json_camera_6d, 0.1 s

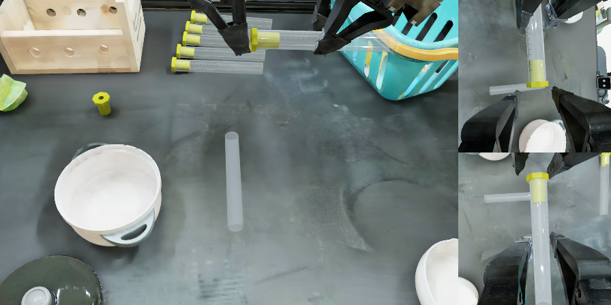R 94 -117 402, -51 54 67, -2 -78 62, 18. L 10 -113 403, 49 80 35, 3 38 -92, 35. Camera 426, 2 -62 -78
{"right": {"position": [0.094, -0.117, 0.402], "rotation": [-0.860, -0.305, -0.409, -0.016, -0.785, 0.620], "gripper": 0.018}, "left": {"position": [0.010, -0.113, 0.403], "rotation": [0.872, -0.460, -0.166, 0.028, 0.384, -0.923], "gripper": 0.035}}

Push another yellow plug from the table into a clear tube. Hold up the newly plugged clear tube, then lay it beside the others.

{"right": {"position": [0.093, -0.117, 0.402], "rotation": [-0.860, -0.305, -0.409, -0.016, -0.785, 0.620], "gripper": 0.000}, "left": {"position": [-0.026, -0.118, 0.408], "rotation": [0.867, -0.491, -0.080, 0.138, 0.391, -0.910], "gripper": 0.033}}
